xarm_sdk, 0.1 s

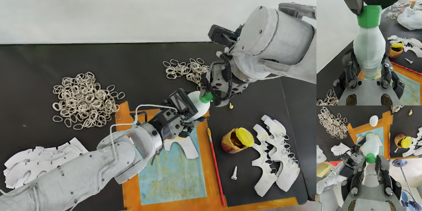R 397 -31 279, 1 16 -99, -17 -97 -16, 28. L 399 -19 180, 57 -79 -22, -82 -57 -9, 65. Camera 149 193 885, 33 -16 -93, -4 -99 15
right.set_servo_cartesian([397.1, -30.8, 279.2, -170.9, 1.2, -10.0])
right.set_gripper_position(198)
left.set_servo_cartesian([398.9, -19.5, 180.3, -157.2, -76.5, -77.6])
left.set_gripper_position(461)

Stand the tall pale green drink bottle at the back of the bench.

right.set_servo_cartesian([395.9, -30.2, 277.1, -170.7, 1.5, -9.8])
right.set_gripper_position(91)
left.set_servo_cartesian([399.9, -18.2, 179.3, -156.9, -76.5, -77.8])
left.set_gripper_position(282)
